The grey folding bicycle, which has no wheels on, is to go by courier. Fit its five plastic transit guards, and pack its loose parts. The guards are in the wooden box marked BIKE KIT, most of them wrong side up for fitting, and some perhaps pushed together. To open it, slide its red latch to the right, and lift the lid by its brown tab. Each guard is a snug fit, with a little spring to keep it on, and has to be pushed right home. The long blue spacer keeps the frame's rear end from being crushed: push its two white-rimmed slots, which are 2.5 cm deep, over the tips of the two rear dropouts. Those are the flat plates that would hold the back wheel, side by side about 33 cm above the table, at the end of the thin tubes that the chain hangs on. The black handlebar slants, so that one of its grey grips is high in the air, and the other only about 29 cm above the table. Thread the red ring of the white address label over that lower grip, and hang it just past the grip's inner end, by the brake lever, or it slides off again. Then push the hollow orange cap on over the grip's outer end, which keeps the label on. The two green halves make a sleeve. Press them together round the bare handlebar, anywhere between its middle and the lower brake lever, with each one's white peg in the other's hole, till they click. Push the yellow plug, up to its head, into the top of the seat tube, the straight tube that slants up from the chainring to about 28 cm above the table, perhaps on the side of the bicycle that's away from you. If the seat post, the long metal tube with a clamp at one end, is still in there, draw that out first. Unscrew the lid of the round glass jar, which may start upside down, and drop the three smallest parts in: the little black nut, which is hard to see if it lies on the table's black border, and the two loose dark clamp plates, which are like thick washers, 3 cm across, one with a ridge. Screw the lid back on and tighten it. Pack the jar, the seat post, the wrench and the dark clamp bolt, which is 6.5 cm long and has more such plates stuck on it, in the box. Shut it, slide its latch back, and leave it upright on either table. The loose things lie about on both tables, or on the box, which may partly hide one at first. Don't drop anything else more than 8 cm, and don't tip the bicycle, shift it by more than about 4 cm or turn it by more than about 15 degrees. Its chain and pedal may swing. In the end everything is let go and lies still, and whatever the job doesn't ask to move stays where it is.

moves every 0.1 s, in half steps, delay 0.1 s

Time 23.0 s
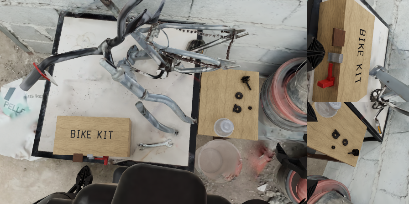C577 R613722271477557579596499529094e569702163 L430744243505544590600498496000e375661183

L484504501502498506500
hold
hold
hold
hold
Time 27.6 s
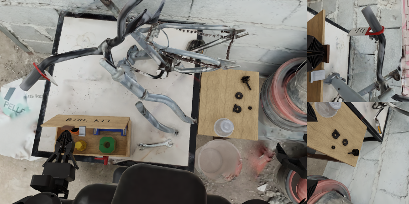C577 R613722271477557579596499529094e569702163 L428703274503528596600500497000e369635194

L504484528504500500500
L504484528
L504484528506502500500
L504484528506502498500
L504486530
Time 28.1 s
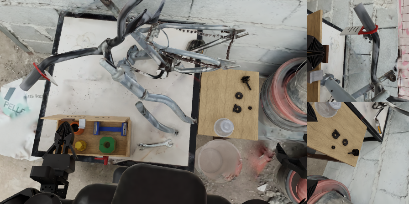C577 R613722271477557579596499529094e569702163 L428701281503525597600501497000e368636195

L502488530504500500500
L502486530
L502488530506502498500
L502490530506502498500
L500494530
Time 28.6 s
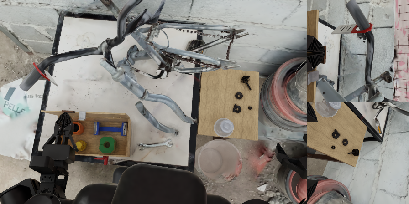C577 R613722271477557579596499529094e569702163 L428699288503523597600500497000e367638198

L500494530504500500500
L501494532e492516525
L501496532506502500500
L502496530
L502500528
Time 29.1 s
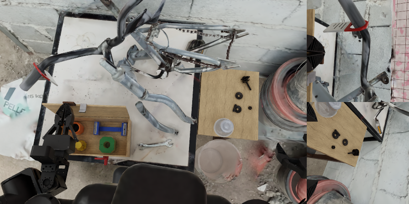C577 R613722271477557579596499529094e569702163 L428698295503520598600500497000e366641202

L503498518
L503498518504500500500
L500498520
L502498520
L502492504504500500520
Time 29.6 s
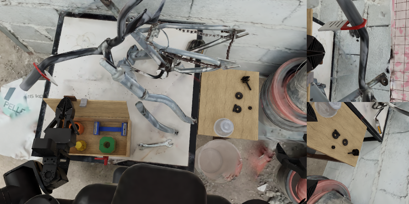C577 R613722271477557579596499529094e569702163 L428698300503519598600500497000e365643205

L501484490504500500520
L497484482500500500536
L500484478498500500526
L500482480500500500537
L500482480500500500526
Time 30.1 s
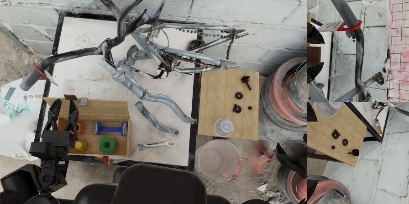C577 R613722271477557579596499529094e569702163 L428694296503518598600501497043e366641201

L499490488500500500517
L500498496500500500506
hold
hold
hold
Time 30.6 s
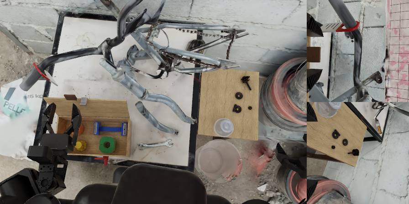C577 R613722271477557579596499529094e569702163 L428693295503518598600501497060e367639198

L502498500e500500498
L508494503502504498500e500504496
L517488507506508496500e500510496
L525482510510512497500e500516496
L535476513512516495500e500522496
L543470513514518495500e500526498
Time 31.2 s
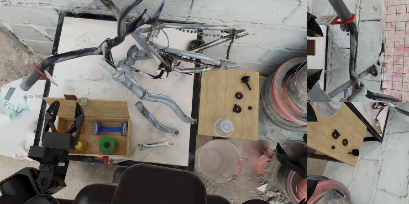C577 R613722271477557579596499529094e569702163 L434689296512512599599498488060e367642198

L551464514518522495500e500532498
L559460513520526496500e500538500
L565454509524528496500e500540502
L570448503526532498500e502542506
L575448496526536498500e501542508
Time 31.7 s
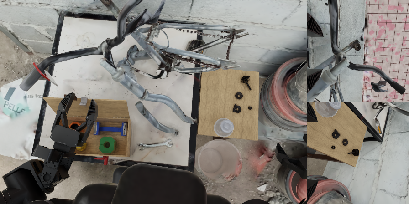C577 R613722271477557579596499529094e569702163 L450678298537492592593500463060e367651198

L577446488530538500500e503546512
L582446480532538503500e503550518
L582448472534540505500e502548524
L583454462533544509500e504546528
L580462456535544513500e503544532
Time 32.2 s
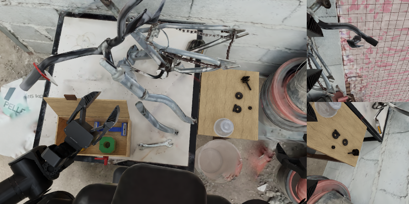C577 R613722271477557579596499529094e569702163 L472666290569472566572518432060e368662203

L574468448537544515500e505542539
L571480443539544517500e505538542
L565492439538542521500e506536547
L557504438540542525500e506528549
L547518439540542527500e506524553
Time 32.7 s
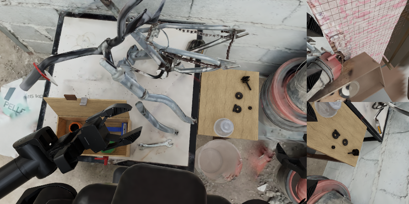C577 R613722271477557579596499529094e569702163 L491663273594472521533554422060e369671213

L536530447540540529500e506518555
L526542454540536533500e506512555
L515550463539534535500e504506552
L504558472537532537500e506502553
L495562486537528539500e504496550
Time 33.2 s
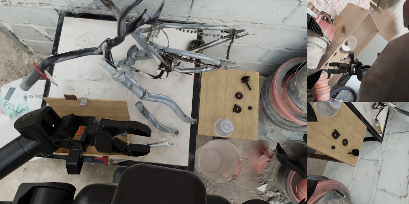C577 R613722271477557579596499529094e569702163 L496676261598504482486581443060e371674226

L486564497537524539500e504492548
L477562508537522539500e505488544
L471560518533518539500e503486542
L464554527531516537500e503482538
L459550533529514536500e503482534
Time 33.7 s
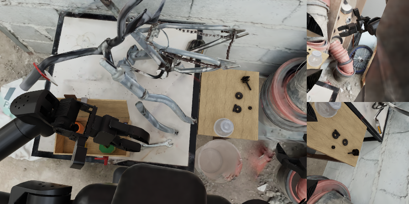C577 R613722271477557579596499529094e569702163 L490693262584545471447581475060e372672237

L457542541527510534500e502482530
L459534541526508530500e502480526
L459528541524506528500e500482522
L461522537520504526500e501484518
L467514534514502521500e501486516
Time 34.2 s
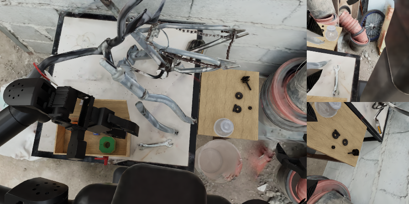C577 R613722271477557579596499529094e569702163 L479703271565572478425566496060e372668244

L472510528513502517500e501488512
L478506522509500513500e499490508
L487504513506500506500e500494504
L495502508e500498502
hold
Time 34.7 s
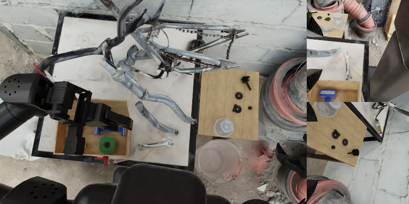C577 R613722271477557579596499529094e569702163 L474705276558579483419559501060e372666246

hold
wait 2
L496514500500500506500e500500502
L484552497503498518500e502502502
L471594490505498533500e502504500
L456620478505500544500e502506502
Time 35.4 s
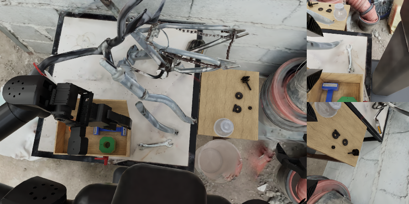C577 R613722271477557579596499529094e569702163 L471716276547587486412548501060e373666246

L442626473508500549500e504506502
L438616473512500547500e502506500
L438598471513502543500e502504500
L444576474513502537500e502504500
L458552477510502527500e500504498
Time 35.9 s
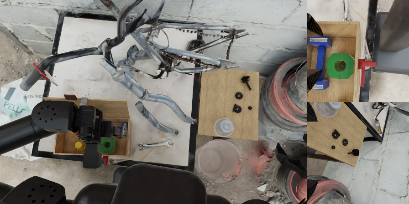C577 R613722271477557579596499529094e569702163 L454744272507600498400507504060e373668246

L477526482505502514500e500502500
L493508491e500500500
hold
hold
hold
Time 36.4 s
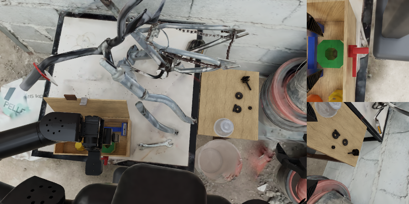C577 R613722271477557579596499529094e569702163 L451747269500600500400500505060e373668246

hold
L498510498500500500514
L496520496500500502514
L496526494500498502515
L500526494498498500509
L502526494498500500505
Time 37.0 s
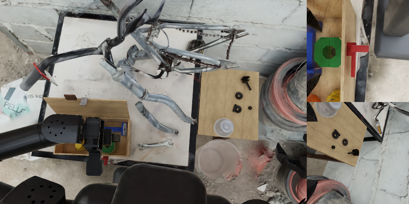C577 R613722271477557579596499529094e569702163 L450751269499600501400499504077e374669246

L502528496
L502528494
L500526496
L502526496
L502528496
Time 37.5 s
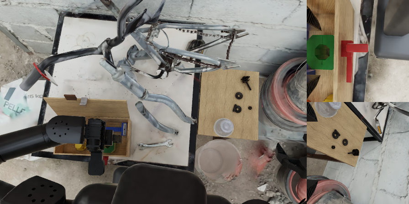C577 R613722271477557579596499529094e569702163 L450758270499600502400499504078e375672246

L502518494498500498460
L500506494498500498460
L500502496498500500460
L500502498498500500460
L500502498500500500460
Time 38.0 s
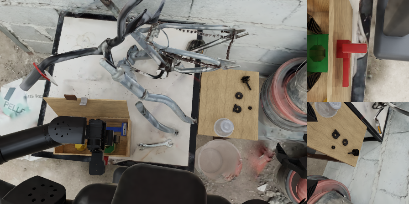C577 R613722271477557579596499529094e569702163 L451760269500600501400500504058e375672246

L500502498500500500460
L500490498
L500480498
L502472502
L502470506
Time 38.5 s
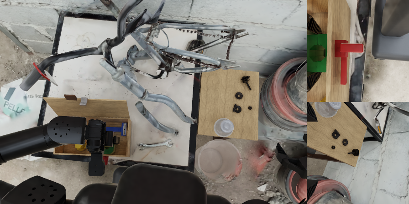C577 R613722271477557579596499529094e569702163 L451757268500600500400500504058e374671245

L502470506
L502470506
L502470506
L502470506
L502470504
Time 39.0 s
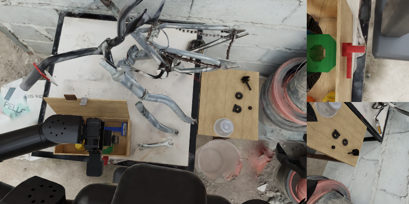C577 R613722271477557579596499529094e569702163 L451750268500600500400500504058e373669245

L502470506
L500472506
L500472506
L502470504
L502470504
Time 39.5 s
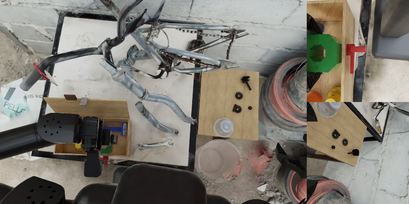C577 R613722271477557579596499529094e569702163 L451744268500600500400500504058e372666245

L502470506
L500470506
L500470506
L502470504
L502470504
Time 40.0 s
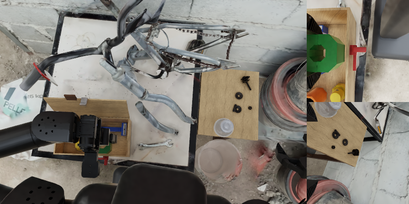C577 R613722271477557579596499529094e569702163 L451737268500600500400500504058e372664245

L502470504
L500482506
L500492506
L500496504
L500496504
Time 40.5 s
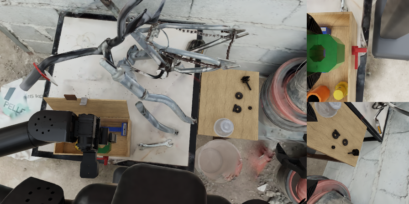C577 R613722271477557579596499529094e569702163 L451734268500600500400500504058e371660244

L500496502
L500498502
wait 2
L502492506500498498490e498494498
L505476516501494488490e489472487
L508454529504488476490e478444470
L507432541508482469490e474426452
L514410547511480463490e475420436
L518396548513480459490e482428428
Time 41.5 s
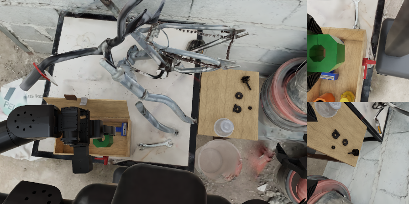C577 R613722271477557579596499529094e569702163 L454719275524597505403524493058e367649236

L518394546515480459490e488438425
L513408537514484469490e493454435
L508440523510490481490e497474460
L503476508505496492490e499490482
hold
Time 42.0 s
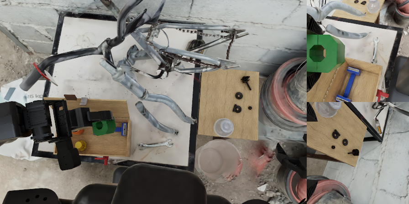C577 R613722271477557579596499529094e569702163 L458701283545587518413548486058e365638223

hold
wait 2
L503490512502500494490e500502502
L512460547510498481490e500504504
L521416592519494465490e499508510
L523370618528492452490e501510514
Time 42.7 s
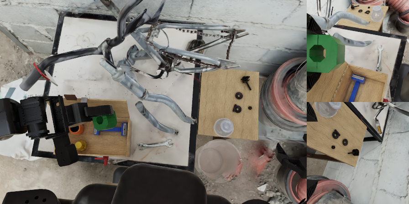C577 R613722271477557579596499529094e569702163 L461692292557578524421561488058e365639224

L514332626534494445490e501510516
L501312614534496445490e501508518
L489312591534498449490e501506518
L483338563529498458490e501504514
L485396535518498473490e501502508
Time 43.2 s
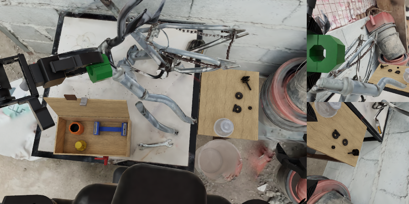C577 R613722271477557579596499529094e569702163 L462647317584534543459591509058e365640227

L493460513507500491490e502500506
L500494502
hold
hold
hold
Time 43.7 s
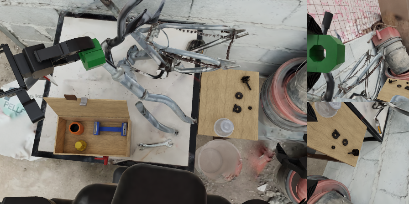C577 R613722271477557579596499529094e570703164 L461642318585529544463592512058e365640227

hold
R493496513502498498500e504504504
R474484552509492493500e513512519
R444462600517486487500e523520540
R413436636527478482500e531528559
R384412649536474479500e537528571
R362388648540472479500e540526579
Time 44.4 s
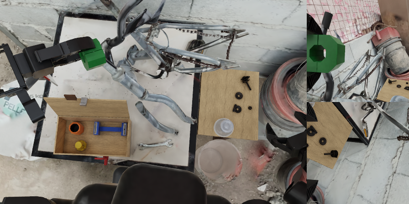C577 R598710297474546585590480539094e575707174 L461642318585529544463592512058e365640228

R345372630542472479500e541522586
R339364604544474479500e538514583
R346372570542476481500e532508573
R364388541537478487500e527502562
R394412520529484490500e522500548
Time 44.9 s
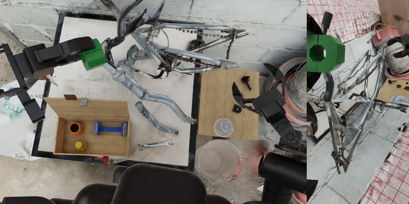C577 R561678321461518590575450543094e584711192 L461642318585529544463592512058e365640228

R437448507517490493500e514498529
R472480502506494498500e505500512
R494494502
hold
hold
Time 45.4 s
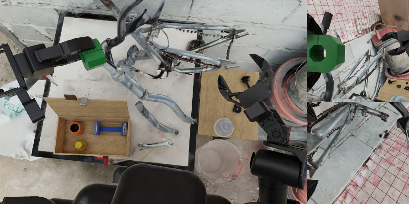C577 R553672322457513589572445542094e586711198 L461642318585529544463592512058e365640228

hold
R496498502e500500502
R487496509504500498500e497502510
R475490516508500497500e497504518
R458486523510498495500e496506530
R442480526513496493500e493506540
R426476528517496493500e492506546
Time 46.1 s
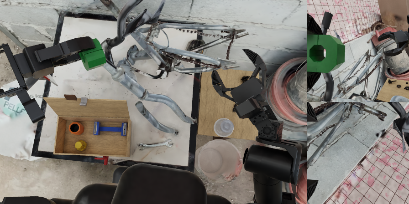C577 R545668327458508590570439538094e585712203 L461642318585529544463592512058e365640228

R412470525521494492500e492504552
R396468520521492488500e490504555
R387462511525490486500e489500559
R378460500527488486500e489498559
R370460490529488484500e489496559
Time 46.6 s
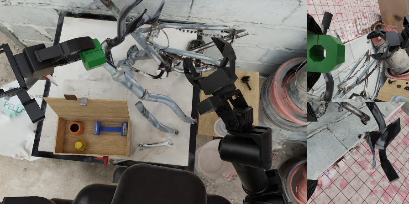C577 R520659331453492588560425526094e583712217 L461642318585529544463592512058e365640228

R366460475531488484500e489492559
R365464459533486485500e492490556
R370468448533484483500e492488552
R376476440533484483500e494486548
R387482435531484484500e495486544
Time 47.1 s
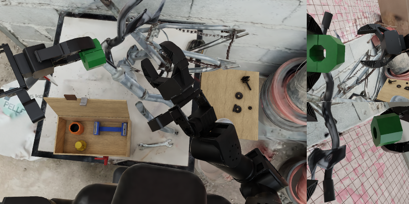C577 R488648321442474577547412505094e581710231 L461642318585529544463592512058e365640228

R401490432529484486500e495486538
R417494435525486490500e497488532
R434502445521490490500e498490526
R453502458517492493500e499492518
R472502474508494497500e499496510
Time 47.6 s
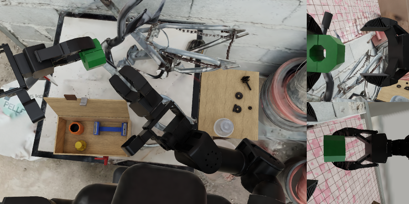C577 R468646306432464563539408490094e580707238 L461642318585529544463592512058e365640228

R489502489e500498504
hold
hold
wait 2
R483492517e480498519
R450474546502500502500e442494548
